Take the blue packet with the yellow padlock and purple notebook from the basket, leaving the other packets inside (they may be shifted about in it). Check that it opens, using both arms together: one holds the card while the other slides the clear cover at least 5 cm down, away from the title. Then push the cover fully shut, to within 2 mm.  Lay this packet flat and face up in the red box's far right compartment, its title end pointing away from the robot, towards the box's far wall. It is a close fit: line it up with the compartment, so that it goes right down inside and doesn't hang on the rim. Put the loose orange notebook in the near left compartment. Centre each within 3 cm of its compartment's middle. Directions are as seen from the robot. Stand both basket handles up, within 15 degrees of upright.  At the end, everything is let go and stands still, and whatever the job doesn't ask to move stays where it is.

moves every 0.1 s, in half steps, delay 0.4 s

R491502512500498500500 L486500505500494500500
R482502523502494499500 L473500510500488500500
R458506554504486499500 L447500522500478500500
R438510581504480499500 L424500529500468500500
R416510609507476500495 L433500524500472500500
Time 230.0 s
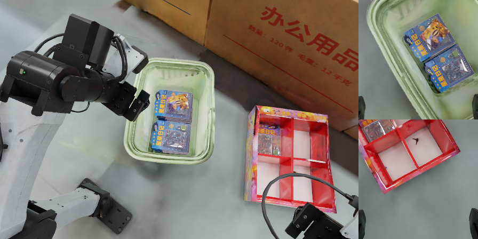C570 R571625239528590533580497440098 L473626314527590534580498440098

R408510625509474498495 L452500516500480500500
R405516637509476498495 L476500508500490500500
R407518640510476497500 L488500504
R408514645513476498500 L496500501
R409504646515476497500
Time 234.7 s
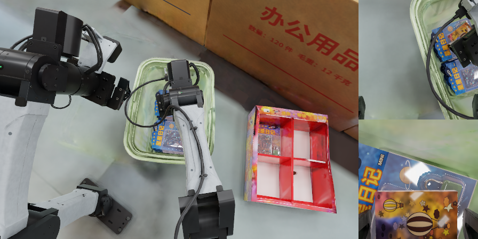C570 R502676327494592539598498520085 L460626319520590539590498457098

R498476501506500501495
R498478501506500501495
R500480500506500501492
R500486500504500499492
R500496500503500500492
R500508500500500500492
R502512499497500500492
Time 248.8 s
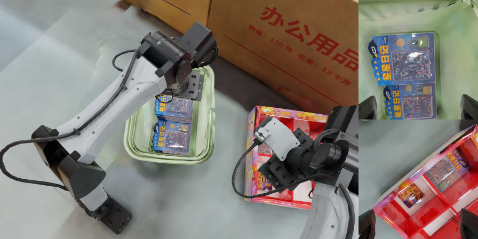C570 R557637276493595530573484566080 L502643324508596525599496485077

R372488582512600516500 L428400491519476387494
R376490591515604517500 L441382484535484382494
R398514585512594513500 L457380475546494397489
R419538572508584511500 L471382471553504414489
R462576550504562505500 L501412482542514442489
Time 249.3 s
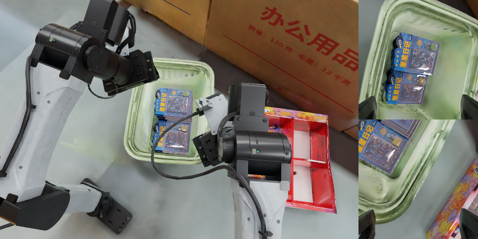C570 R523635287496593536593490536080 L478628323536588530589458516076

R490600540503544500500 L519442489530518466489
R505618531500528497500 L525464497520516483489
R503618530505516496500 L520480497514512489489
R497592537510510497500 L513486498511508494489
R494580536513506498500 L510490497509506496493
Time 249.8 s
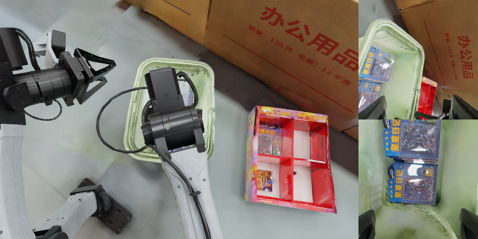C570 R499642298504593537600498495080 L464612320568551553553416514057

R494550536515504497500 L509488496508504497500
R498540531512504496500 L508492497506504498500
R500522527509502496500 L505494496
R504516522506502495500 L503498498
R506516515502502493500
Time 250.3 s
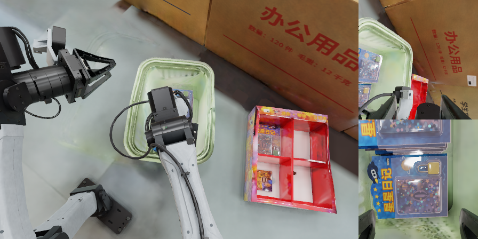C570 R499664298506595530599498487080 L466609320573545552549413508040

R507518510501502492500
R507518510500502493500
R507518510500502493500
R508516507500502493500
R505508504
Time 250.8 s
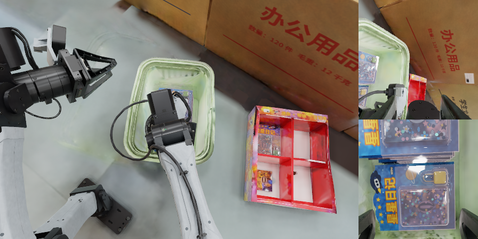C570 R498667301505594535599500486080 L467608320574543552548412504040

R504500502
hold
hold
hold
hold
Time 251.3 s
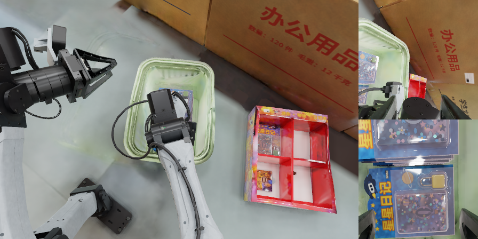C570 R498669302508594535599497485080 L467608320574543551548412504040

R502510509504496502500
R503518518507492502500
R505536516507492502500
R505544516505492504500
R503544510502494503500
R504538509
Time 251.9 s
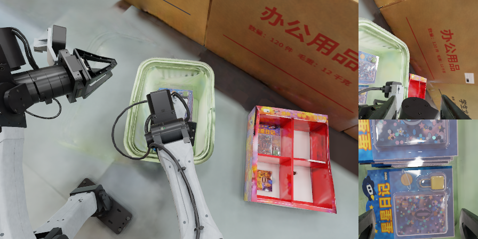C570 R499671302509593535599496485080 L467608320574543551548412504040

R505530506500498503500
R505526504
R505516504
R506510501
R504504502
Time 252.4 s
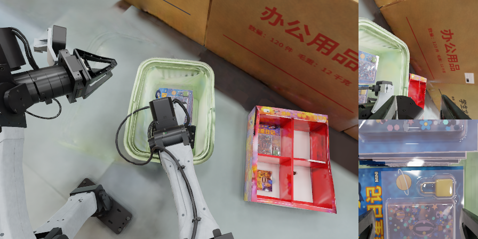C570 R499679302508593536599496488080 L467608320574543551548412504040

R502502503
R502502503500498503494
R504502502497498502494
R504502502497498502489
R504502502498498501489
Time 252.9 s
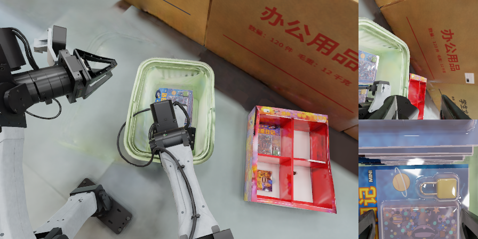C570 R499682302508593536599496488080 L467608320574543551548412505040

R501500502498498501489
R498500501498498501489
R498500501498500501494
R498500501498500501494
R500500500500500500494
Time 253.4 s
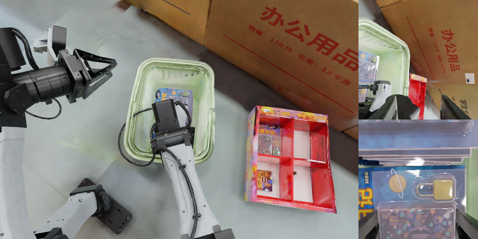C570 R500682302507593536599497489069 L467608320574543551548412505040

R500500500500500500504
hold
hold
R500486497
R500472497
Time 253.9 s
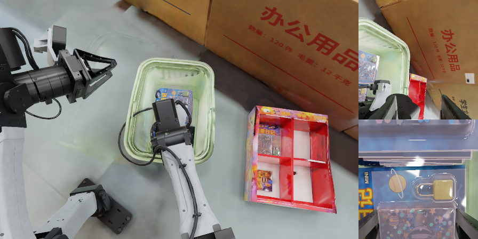C570 R500682303507593535599497489069 L467608320574543551548412505040

R500446493
R499422496
R500388500510500500500
R498360501516500498500
R500334503523500498500
R502314503528502497500
R504310502529502496500
R503314498528502494500
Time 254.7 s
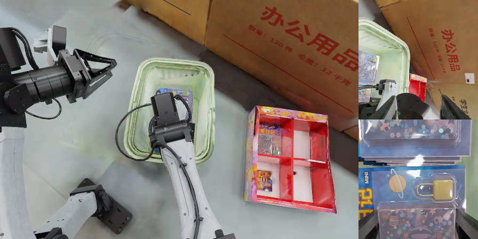C570 R499674303507594534599497489069 L467608320574543551548412505040

R510336483524502495500
R517356470522504496500
R538404440515508504500 L517500493500506500500
R557430416516512511500 L533500483500514500500
R575450390518518521500 L572498459500532500500
